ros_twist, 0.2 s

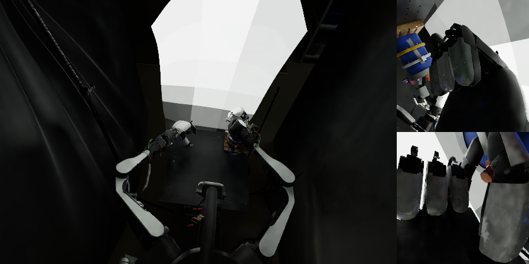R 621 -150 181, -3 0 -100, -99 -16 3, 9, tips 39 90 66, 41 55 70, 22 74 4, 36 74 -10, 49 73 -28. L 580 117 86, -5 -75 -66, 99 -14 7, 65, tips 22 -116 86, 21 -25 89, 23 -73 23, 40 -70 13, 57 -68 2. Camera -108 38 1168, 56 4 -83, 11 -99 3

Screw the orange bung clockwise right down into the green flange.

right_twist: {linear: {x: 0.008, y: -0.001, z: -0.011}, angular: {x: -0.04, y: 0.01, z: 0.03}}
right_gripper: {position: 0.000}
right_thumb: {thumb_x: 0.000, thumb_y: 0.000, thumb_z: 0.000}
right_index: {index_x: 0.000, index_y: 0.000, index_z: 0.000}
right_middle: {middle_x: 0.000, middle_y: 0.000, middle_z: 0.000}
right_ring: {ring_x: 0.000, ring_y: 0.000, ring_z: 0.000}
right_little: {little_x: 0.000, little_y: 0.000, little_z: 0.000}
left_twist: {linear: {x: 0.000, y: 0.000, z: 0.000}, angular: {x: 0.00, y: 0.00, z: 0.00}}
left_gripper: {position: 0.070}
left_thumb: {thumb_x: 0.000, thumb_y: 0.000, thumb_z: 0.000}
left_index: {index_x: 0.000, index_y: 0.000, index_z: 0.000}
left_middle: {middle_x: 0.000, middle_y: 0.000, middle_z: 0.000}
left_ring: {ring_x: 0.000, ring_y: 0.000, ring_z: 0.000}
left_little: {little_x: 0.000, little_y: 0.000, little_z: 0.000}
